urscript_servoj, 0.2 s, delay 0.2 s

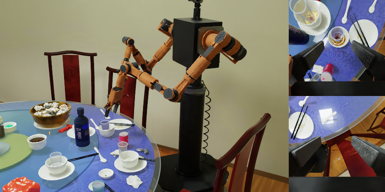R joints 122 -66 -84 -117 30 133 8, 377 -395 203, 26 2 -96, 3 -100 -1, 72. L joints -127 -102 148 -78 -23 85 -8, 546 -13 160, 21 -29 -93, -82 -58 0, 68. Camera 932 1685 909, -31 -88 -34, -94 34 0
servoj([2.1234, -1.1552, -1.4719, -2.0371, 0.5276, 2.3157, 0.1315]) # right
rq_move(1) # right
servoj([-2.2115, -1.7741, 2.5826, -1.3624, -0.4043, 1.4885, -0.1315]) # left
rq_move(17) # left

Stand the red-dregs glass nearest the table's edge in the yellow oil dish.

halt
